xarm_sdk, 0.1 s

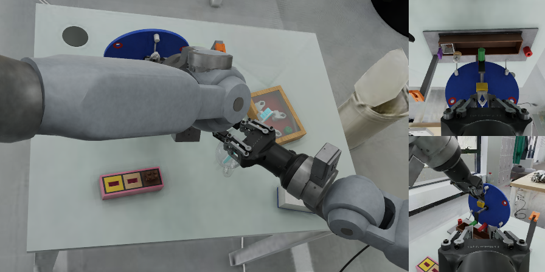R 503 -82 222, 72 60 -34, 64 -77 0, 30. L 629 17 213, 67 2 -74, -3 100 1, 18. Camera 161 195 880, 40 -33 -86, -13 -94 31
right.set_servo_cartesian([503.0, -82.2, 222.0, 179.7, -70.1, 40.2])
right.set_gripper_position(249)
left.set_servo_cartesian([629.0, 16.7, 212.6, 179.3, 42.5, -179.0])
left.set_gripper_position(152)

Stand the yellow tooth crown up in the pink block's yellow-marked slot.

right.set_servo_cartesian([503.1, -82.0, 222.2, 179.9, -70.0, 39.9])
right.set_gripper_position(251)
left.set_servo_cartesian([623.1, 16.5, 224.8, 180.0, 39.8, -178.0])
left.set_gripper_position(27)
